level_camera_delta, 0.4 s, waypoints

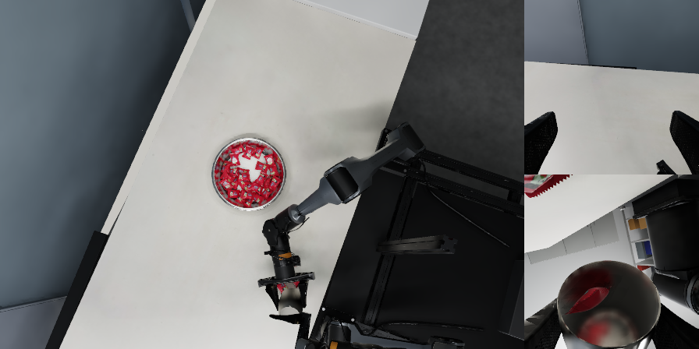R 89 1362 -133, 19 16 -97, 95 -28 14, 69. L 25 1124 -192, -90 37 21, 23 1 97, 100. Camera 1463, 0 98 17, 100 0 0

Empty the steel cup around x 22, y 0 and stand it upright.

R501495499499500500489 L500500500
